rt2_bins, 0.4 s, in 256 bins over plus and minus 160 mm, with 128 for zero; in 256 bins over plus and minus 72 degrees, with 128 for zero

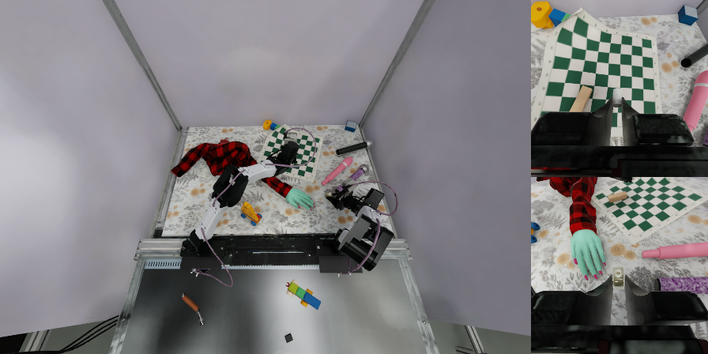R 230 -294 73, 71 64 -30, 64 -76 -9, 19. L 470 -126 96, 84 -31 -44, -27 -95 16, 15. Camera -184 5 957, 51 1 -86, 0 -100 -2

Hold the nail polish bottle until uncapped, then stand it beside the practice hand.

0 128 127 112 128 128 128 255 133 119 98 132 122 120 253
